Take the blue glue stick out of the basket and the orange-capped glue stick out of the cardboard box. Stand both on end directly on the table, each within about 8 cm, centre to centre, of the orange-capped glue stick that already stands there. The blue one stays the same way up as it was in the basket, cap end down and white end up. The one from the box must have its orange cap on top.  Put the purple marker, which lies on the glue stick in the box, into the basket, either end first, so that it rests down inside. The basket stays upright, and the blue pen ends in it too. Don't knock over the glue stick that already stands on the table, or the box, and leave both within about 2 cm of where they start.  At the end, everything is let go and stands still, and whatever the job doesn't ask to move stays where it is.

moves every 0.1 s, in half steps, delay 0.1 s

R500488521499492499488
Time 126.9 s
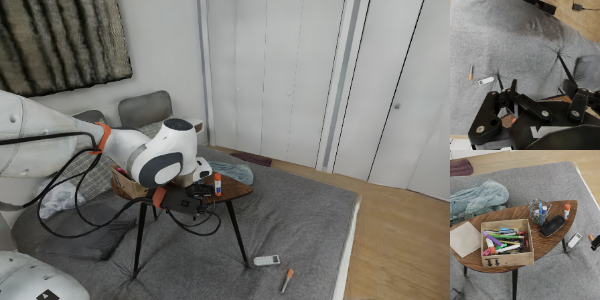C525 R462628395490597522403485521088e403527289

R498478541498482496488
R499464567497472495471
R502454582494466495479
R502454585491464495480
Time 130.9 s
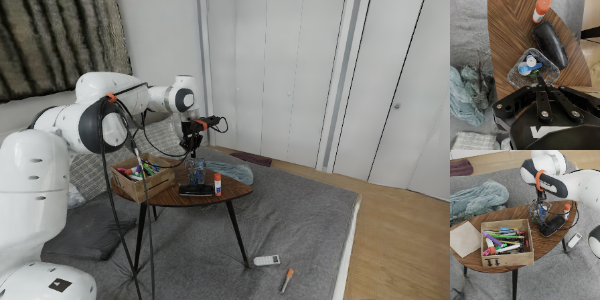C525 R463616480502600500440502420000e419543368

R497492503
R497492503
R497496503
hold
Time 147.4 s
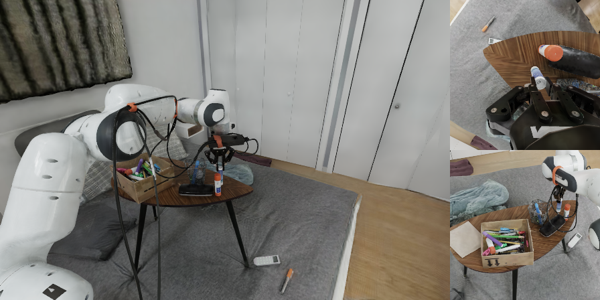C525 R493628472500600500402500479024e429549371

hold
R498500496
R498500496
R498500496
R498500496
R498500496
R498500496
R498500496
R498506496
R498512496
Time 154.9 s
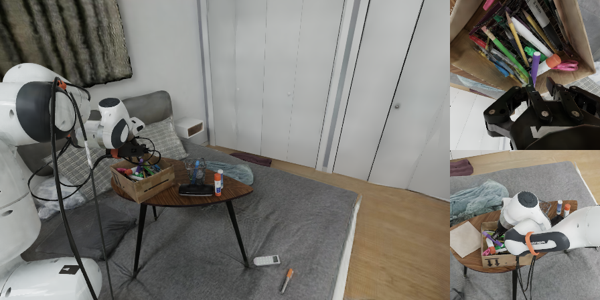C525 R393622486494587549401500487032e402528345

R507526517
R507524517501504501500
R507520517
R507516517
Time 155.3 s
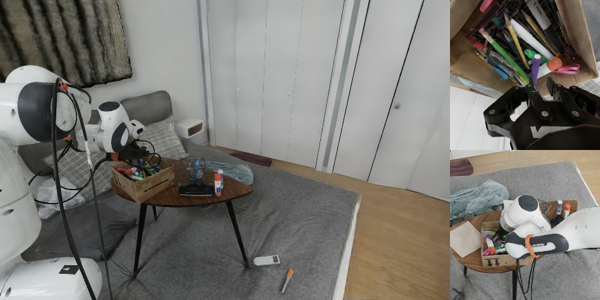C525 R393624486494587550401501487032e402528346

R507512517
R507508517
R507508517
R507508517
R507508517
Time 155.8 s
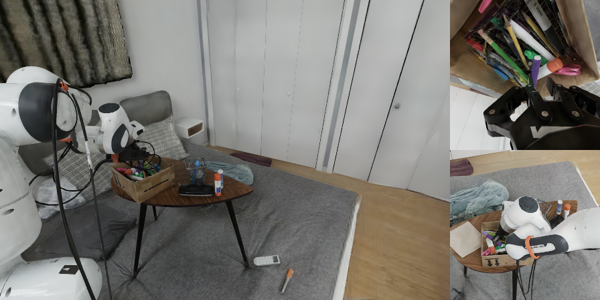C525 R393625486494587550401501487032e402529347

R507504517
R506502514
R505498510
R502498504
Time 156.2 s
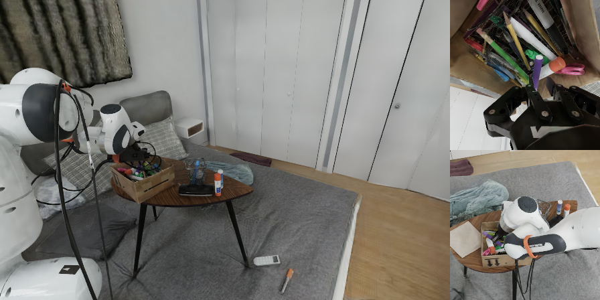C525 R394626488494587550401500488032e402529348

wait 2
R498500496
R498500496
R498500496
R498500496
R498500496
R498500496
R498500496
R498512496
R498524496
R498526496
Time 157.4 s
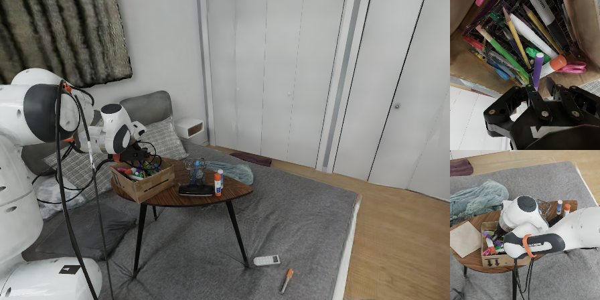C525 R394626488494587550401500489032e402530349

R498530496500502500500
R499530499
R500526500
R501524501
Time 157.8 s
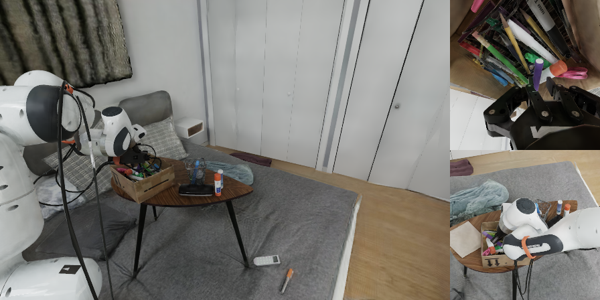C525 R393630488494588548401499489032e401530350

R501522501
R501522501
R500520503
R499518501
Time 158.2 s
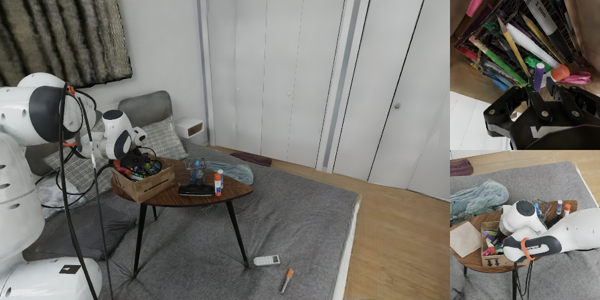C525 R394633488494588548401499489032e401531352

R499512501
R499508501
R499504501
hold
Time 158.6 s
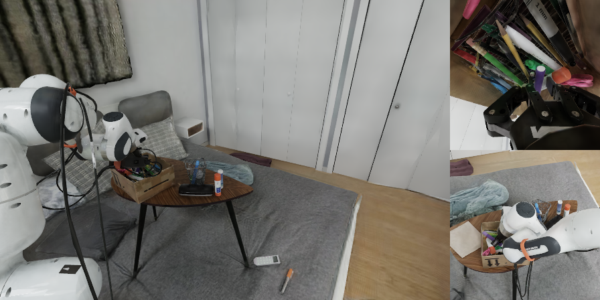C525 R394634488494587548401499489032e401531352

hold
hold
R499502499500500500468
R499500499500500500468
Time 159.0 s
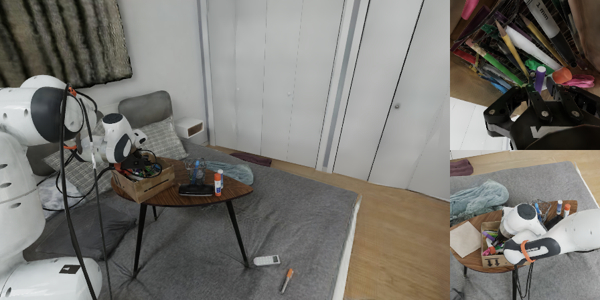C525 R394635488495587550401500489028e401531352

R499498501500500500472
R500498500500500500481
R500500500500500500489
R500500500500500500489
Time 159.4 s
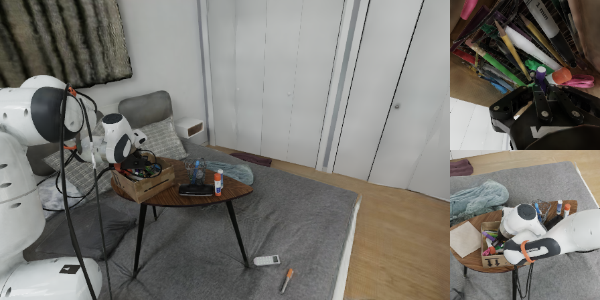C525 R393635488495587550401500489011e401531352

R500500500500500500489
hold
R500476500
R500452500
R506424500495510506490
R511402497491518513490
R521398495486528522490
R529406491482534527490
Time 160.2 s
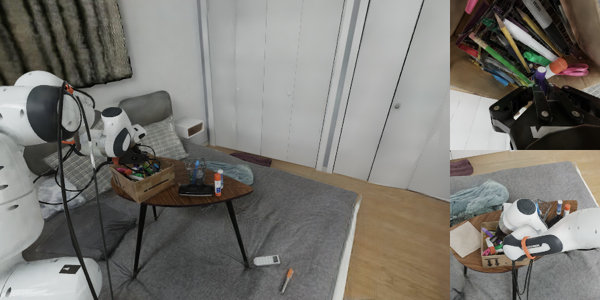C525 R394625489493587549400494496011e402530349

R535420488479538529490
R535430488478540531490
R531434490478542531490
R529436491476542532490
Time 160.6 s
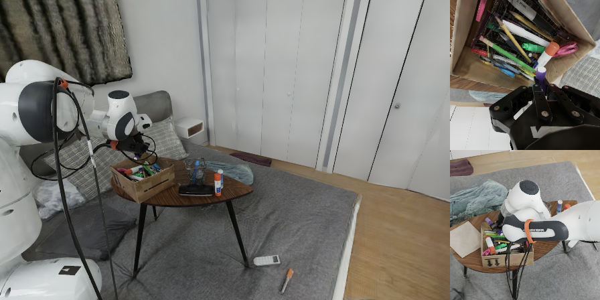C525 R398614488489589544404480517003e404528346

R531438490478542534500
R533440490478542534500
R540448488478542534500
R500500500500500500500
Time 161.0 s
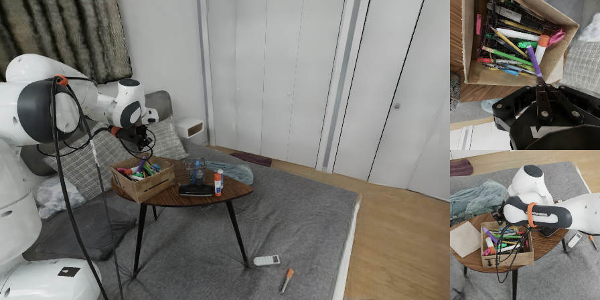C525 R403606488482590539414466538000e405528346

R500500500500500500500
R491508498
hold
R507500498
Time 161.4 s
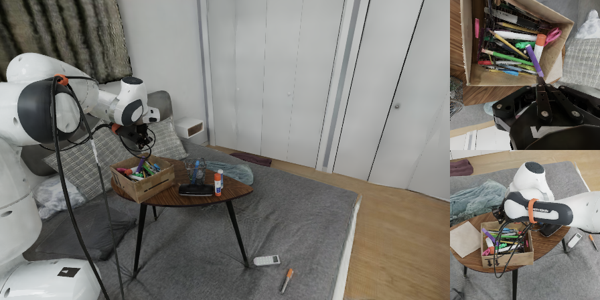C525 R402607488482590539414466538000e405528346

R507500498
R505508497501494499514
R503516494505486497505
R498528490511474497509
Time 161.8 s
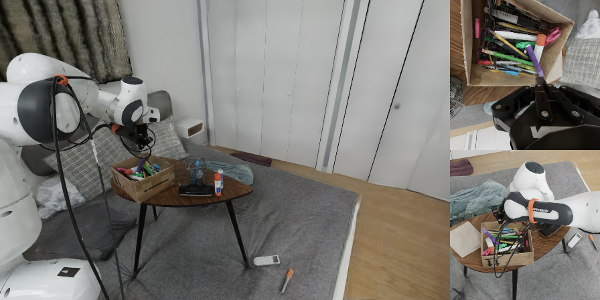C525 R402607488482590539413466537011e405528346

R495536488514464496500
R493540483515460498513
R492540482517458496508
R491536484517460496508
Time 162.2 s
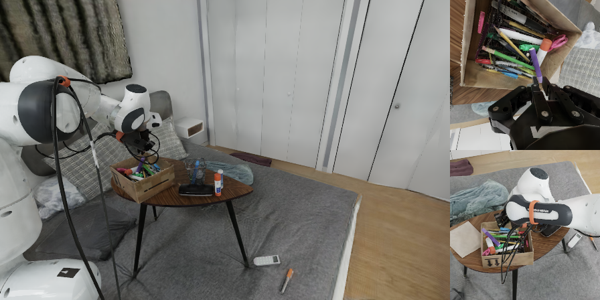C525 R401613486476588541408466519021e405528346

R491534484517460496500
R485538489514464496500
R484544497514468496500
R489534501511478497500
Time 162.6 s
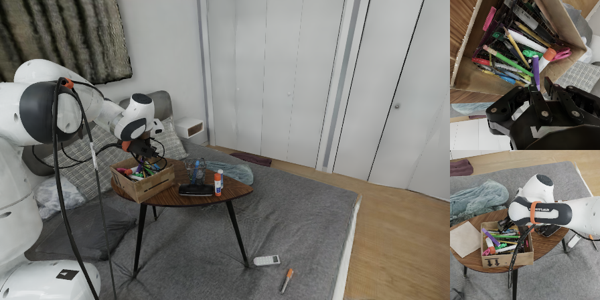C525 R400619484469585542406466501023e406528346

R488534508508484497500
R489532512505488497500
R488530516504492498500
R491522513504494498500
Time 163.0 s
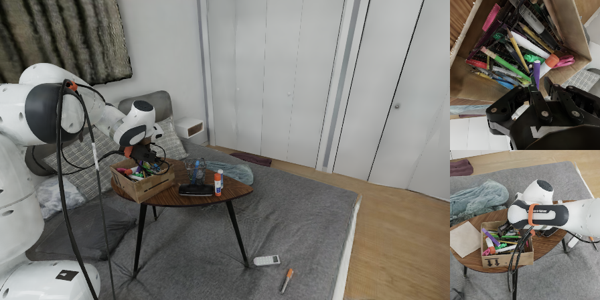C525 R398624485468585542406467495023e406529348

R492518515506494500500
R492514515506494500500
R494514516504496501500
R494514516
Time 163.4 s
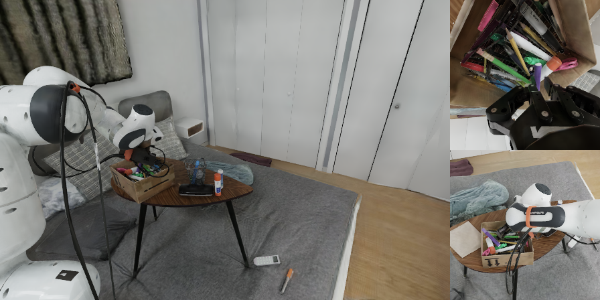C525 R397627485468585542406467495023e405530350

R494514516
R494514519503496500500
R495508517504496498500
R495502517504496498500
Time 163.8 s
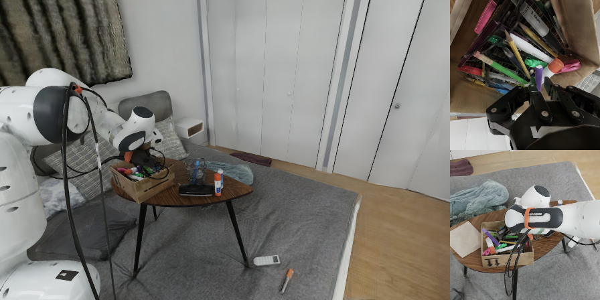C525 R397630486468585542406467495023e405531351

R497498516506494500500
R497496516504494501500
R498496514504496501500
R498496514
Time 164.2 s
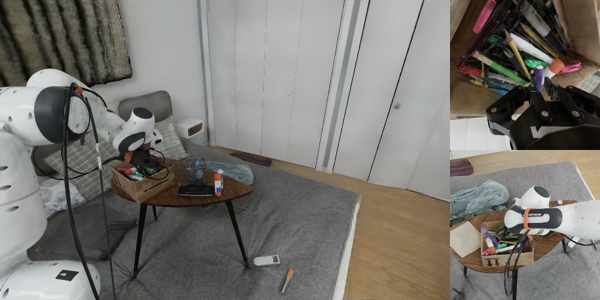C525 R397630486468585542406467494023e405531352

R498498511
R498500509
R497500506
R500500503
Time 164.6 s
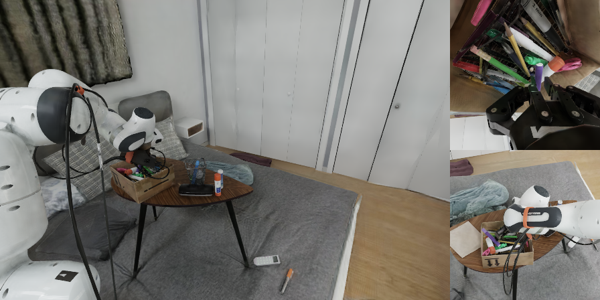C525 R396630488467584543406467493023e405531353

hold
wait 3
R496508502
R493516507499498501500
R493516507
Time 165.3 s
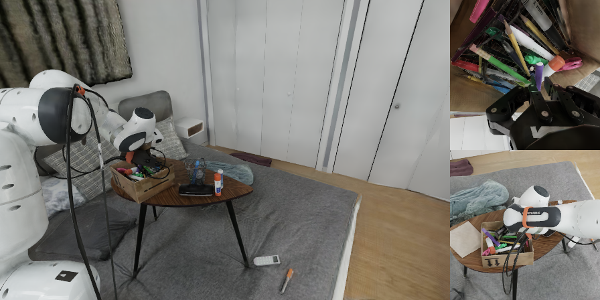C525 R396630488467584543406467493023e405532354

R493518510
R495518512
R495514512
R495514512
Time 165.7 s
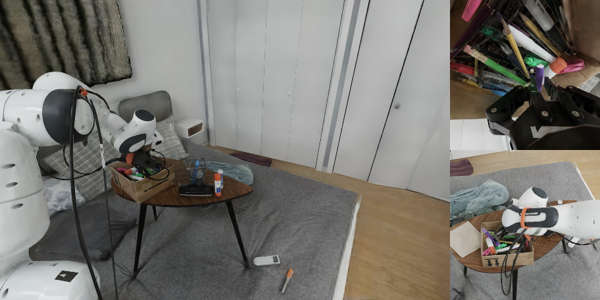C525 R395633489466584542406466492023e405533355

R495514512
R495512509
R496512507
R496512507
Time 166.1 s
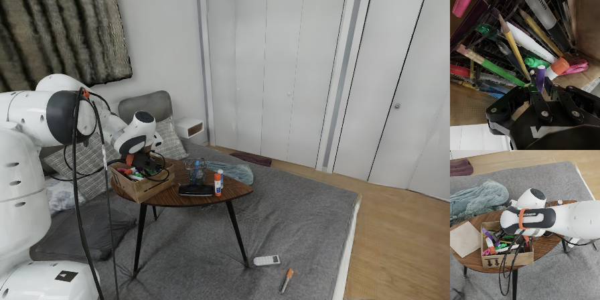C525 R394635490466584542406466492023e405534357

R497508506
R499504504
R499502504
hold
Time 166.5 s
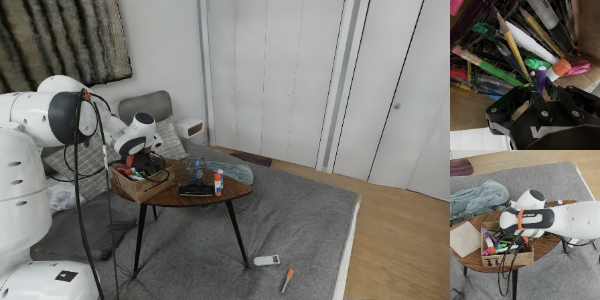C525 R394635491466584542406466492023e405534358

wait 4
R499500501
R495500503
R495500503
R496502502
hold
hold
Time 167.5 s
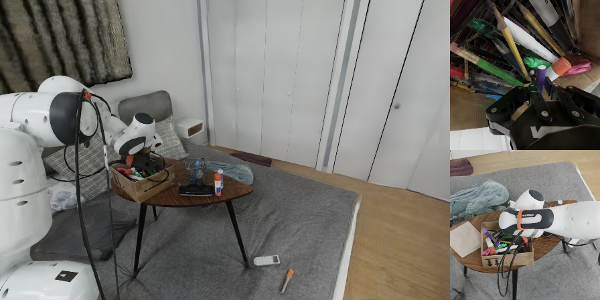C525 R393636491466584542406466492023e405534358

R499500501499500501477
R499498501499500501477
R499498499499500501480
R500500497499500501489
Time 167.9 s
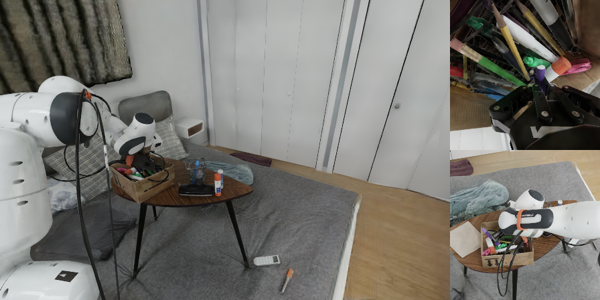C525 R393636492466584543406466492011e405534358

R500500497499500501489
R500500497499500501489
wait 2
R504480496
R508460491
R516430488493504505490
R522406482488510508490
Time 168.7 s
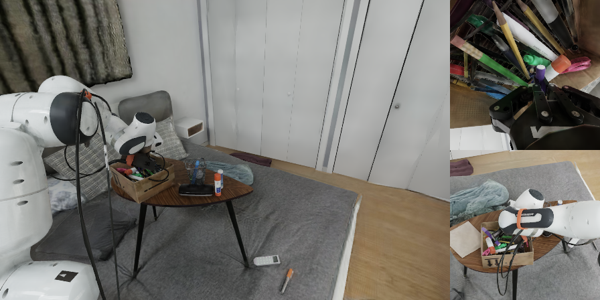C525 R394633492465583543407465492011e405534358

R528398477480520514490
R531404474471528517490
R534414474466534520490
R534424477463536520490
